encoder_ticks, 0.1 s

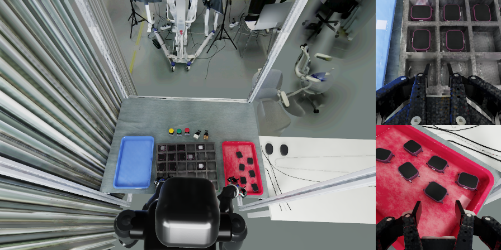R joints 21 0 -1 -122 99 50 66, 247 -368 76, 40 -54 -74, -78 -62 3, 57. L joints 12 8 -35 -121 -98 38 -72, 276 125 68, 57 3 -82, 6 -100 1, 30. Camera 11 -18 1283, 48 1 -88, 4 -100 1
2287,2049,2039,660,3177,2611,2799,57,2185,2134,1647,673,936,2480,1232,30

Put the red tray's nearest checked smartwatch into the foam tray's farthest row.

2240,2084,1921,715,3179,2652,2782,58,2185,2134,1647,673,936,2480,1232,30
